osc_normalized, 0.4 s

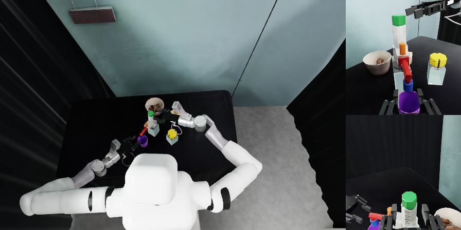R 475 30 272, 34 92 -22, 94 -35 0, 47. L 369 165 151, 71 -67 -21, -68 -73 -1, 36. Camera -96 -48 1296, 49 -1 -87, -1 -100 1

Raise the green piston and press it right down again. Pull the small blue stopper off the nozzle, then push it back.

[-0.003, 0.001, 0.001, 0.000, 0.000, 0.000, -0.31, 0.003, 0.004, -0.003, 0.004, -0.003, 0.005, -0.02]
